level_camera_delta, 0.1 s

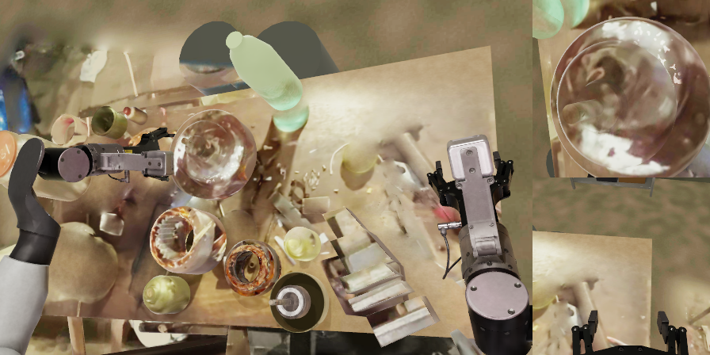R 0 718 184, -6 59 81, 100 0 7, 71. L -582 795 298, 20 93 30, -13 33 -94, 71. Camera 837, -39 88 25, 91 41 0

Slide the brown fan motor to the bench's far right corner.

L541499500500513501500
